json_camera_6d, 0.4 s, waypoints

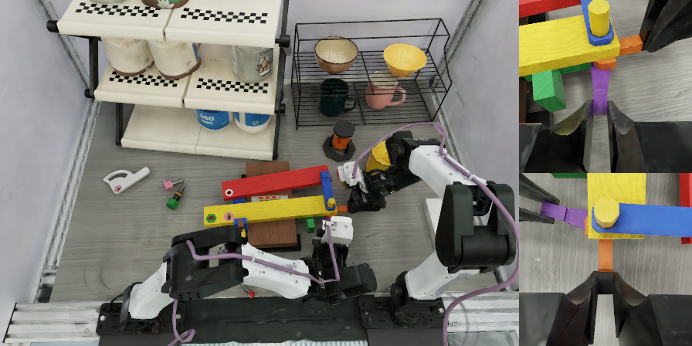R 233 84 971, -70 42 58, -9 -85 51, 14. L 169 152 947, 14 -67 73, 99 11 -9, 14. Camera 953, -1 -53 -85
{"right": {"position": [0.233, 0.084, 0.971], "rotation": [-0.710, -0.307, -0.634, -0.089, -0.854, 0.513], "gripper": 0.014}, "left": {"position": [0.169, 0.152, 0.947], "rotation": [0.022, -0.737, -0.676, 0.990, 0.111, -0.089], "gripper": 0.014}}

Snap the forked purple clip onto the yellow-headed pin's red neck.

{"right": {"position": [0.234, 0.088, 0.970], "rotation": [-0.712, -0.313, -0.629, -0.084, -0.851, 0.518], "gripper": 0.001}, "left": {"position": [0.170, 0.146, 0.950], "rotation": [0.013, -0.734, -0.679, 0.991, 0.101, -0.091], "gripper": 0.000}}
